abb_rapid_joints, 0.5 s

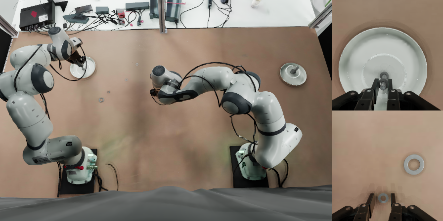R joints 40 46 16 -92 -17 136 63, 405 31 21, -1 -1 -100, 1 -100 1, 31. L joints 11 33 -6 -105 5 139 3, 644 596 66, 0 -1 -100, 1 -100 1, 19. Camera -143 -3 1309, 33 0 -95, -2 -100 -1
T_ROB_R: MoveAbsJ [40.1,46.4,16.2,-92.1,-17.1,136.3,62.5], vmax, fine, tool0;
T_ROB_R: g_MoveTo 30.8;
T_ROB_L: MoveAbsJ [11.4,33.3,-6.1,-105.1,4.8,138.7,2.6], vmax, fine, tool0;
T_ROB_L: g_MoveTo 18.5;

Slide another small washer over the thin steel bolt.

T_ROB_R: MoveAbsJ [39.7,44.9,16.7,-92.3,-16.8,135.0,62.3], vmax, fine, tool0;
T_ROB_R: g_MoveTo 30.6;
T_ROB_L: MoveAbsJ [11.0,35.4,-5.6,-105.6,5.2,141.2,2.3], vmax, fine, tool0;
T_ROB_L: g_MoveTo 0.0;
